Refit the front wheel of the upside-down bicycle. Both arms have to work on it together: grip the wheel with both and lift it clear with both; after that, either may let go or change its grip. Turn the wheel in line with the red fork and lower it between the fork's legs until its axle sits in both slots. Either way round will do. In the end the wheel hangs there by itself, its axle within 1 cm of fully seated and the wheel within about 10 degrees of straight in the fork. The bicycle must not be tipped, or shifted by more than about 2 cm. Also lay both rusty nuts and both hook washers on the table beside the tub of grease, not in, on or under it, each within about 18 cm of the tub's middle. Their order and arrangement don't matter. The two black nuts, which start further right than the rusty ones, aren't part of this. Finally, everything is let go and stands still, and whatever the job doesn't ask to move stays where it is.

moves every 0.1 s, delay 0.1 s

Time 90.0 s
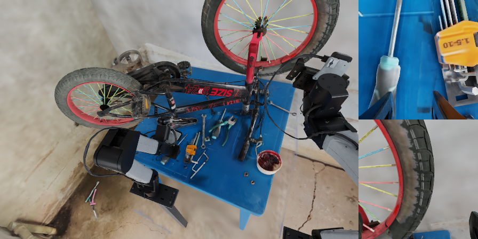C551 R586615380537495593590526466097 L449725375522589539587499451036

L480495509503506497500
L481495507502508497500
L478494509503508497500
L467493514504506496500
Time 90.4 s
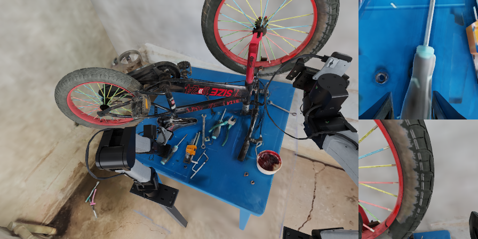C551 R586615380537495593590526466097 L438726377523589540588499452036

L479494511504507497500
L480493510504508497500
L477492509504508496500
L466491511505505496500
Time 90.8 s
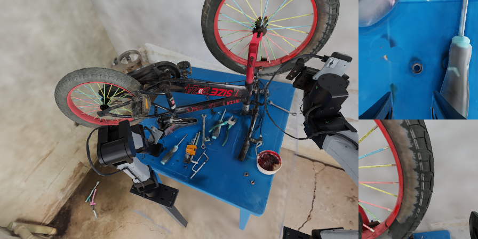C551 R586615380537495593590526466097 L428725379524588541587499451036

L477492510505505496500
L480492508505507496500
L477492506505507495500
L467491508505505495500
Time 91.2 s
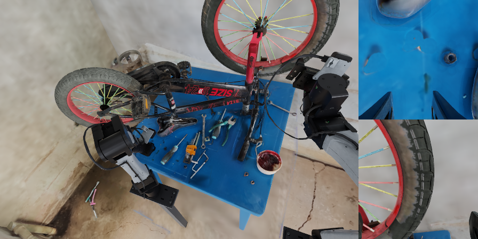C551 R586615380537495593590526466097 L417725382524587543587500451036

L477491507505504495500
L479492507506506495500
L477494505506505494500
L466494506506503494500
